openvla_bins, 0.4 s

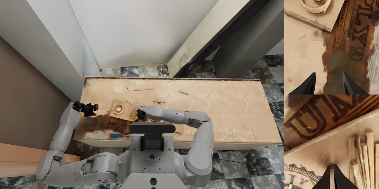R 5 216 1387, 2 42 91, -76 -58 29, 6. L -401 155 1298, 43 33 84, 15 89 -43, 39. Camera 1378, -1 -43 -90

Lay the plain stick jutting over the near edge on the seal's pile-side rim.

128 129 128 128 129 128 54 128 128 128 128 128 128 116
